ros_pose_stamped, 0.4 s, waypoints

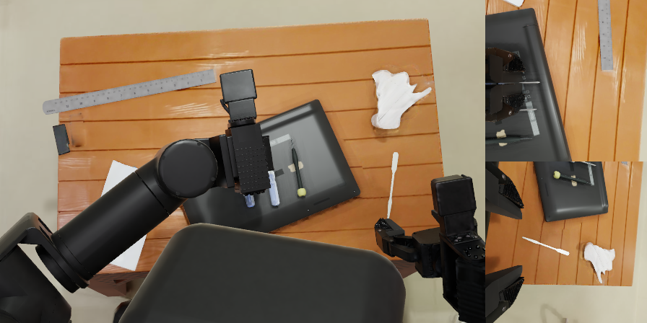R 237 -262 101, 49 7 -87, 14 -99 0, 70. L 363 6 50, 24 3 -97, 11 -99 0, 2. Camera 109 18 1106, 23 -1 -97, -5 -100 0
right_pose: {position: {x: 0.2368, y: -0.2624, z: 0.1008}, orientation: {x: -0.964, y: -0.067, z: -0.258, w: 0.018}}
right_gripper: {position: 0.0701}
left_pose: {position: {x: 0.3633, y: 0.0058, z: 0.0504}, orientation: {x: -0.991, y: -0.055, z: -0.123, w: 0.007}}
left_gripper: {position: 0.0022}

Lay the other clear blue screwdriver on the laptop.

right_gripper: {position: 0.0702}
left_pose: {position: {x: 0.3627, y: 0.0062, z: 0.0493}, orientation: {x: -0.991, y: -0.054, z: -0.122, w: 0.008}}
left_gripper: {position: 0.0156}
